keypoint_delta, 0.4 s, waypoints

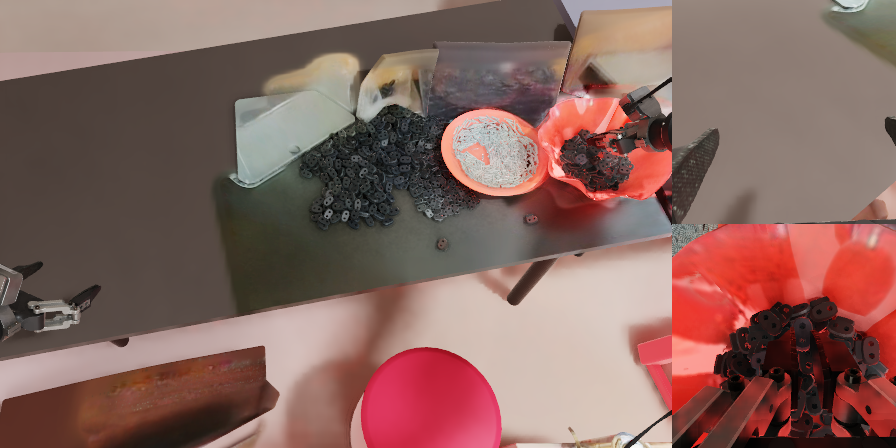R 438 801 564, -28 82 51, 88 0 48, 13. L -428 733 289, 28 64 72, 93 0 -37, 99. Camera 855, -3 89 45, 100 4 0

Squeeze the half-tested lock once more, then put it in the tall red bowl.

R500508499504500501497500497 L500500500504500498496500502
